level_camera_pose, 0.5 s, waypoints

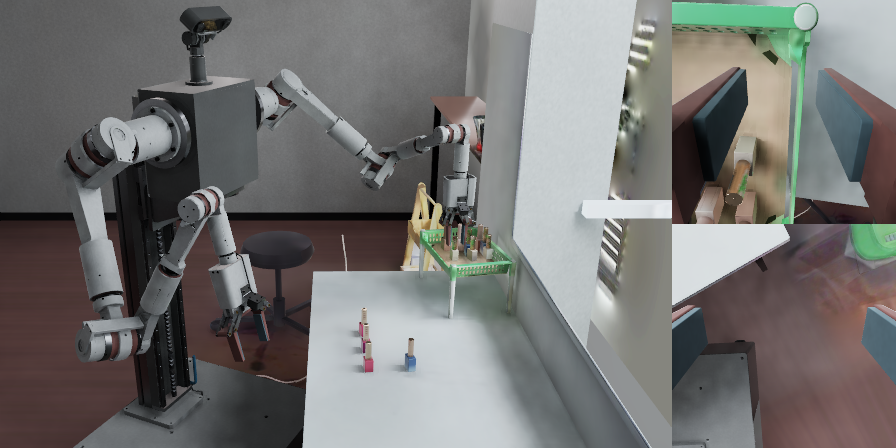R -166 697 1172, 22 97 -11, -46 0 -89, 78. L 347 712 1812, 0 100 0, -98 0 -20, 37. Base. Camera 943, 0 34 94, 100 0 0
R459674543522597489454500411078 L587678703500600500402500480037 B500500500

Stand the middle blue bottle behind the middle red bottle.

L604668737501600500402500479038
